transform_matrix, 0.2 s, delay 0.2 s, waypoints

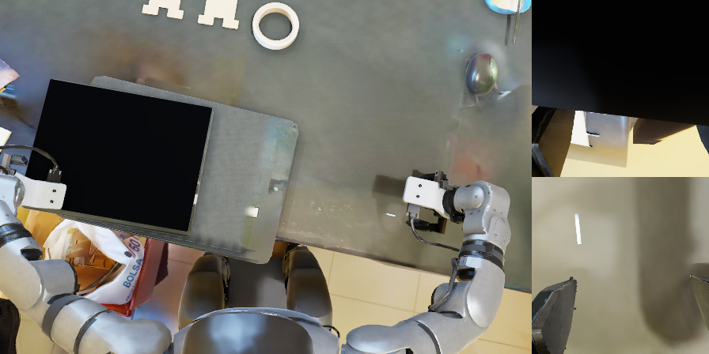R 226 -324 13, 6 31 -95, 97 -24 -2, 79. L 255 468 25, 22 37 -90, -97 22 -14, 80. Camera 159 13 868, 13 -4 -99, 1 -100 4
right matrix: 0.233 0.971 0.056 0.226 0.922 -0.239 0.306 -0.324 0.310 -0.019 -0.950 0.013; gripper: 0.079
left matrix: -0.145 -0.966 0.216 0.255 -0.904 0.218 0.367 0.468 -0.401 -0.142 -0.905 0.025; gripper: 0.080

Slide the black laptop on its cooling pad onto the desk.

right matrix: 0.241 0.969 0.062 0.226 0.920 -0.248 0.302 -0.324 0.308 -0.016 -0.951 0.013; gripper: 0.080
left matrix: -0.174 -0.958 0.230 0.259 -0.912 0.245 0.329 0.448 -0.371 -0.152 -0.916 0.015
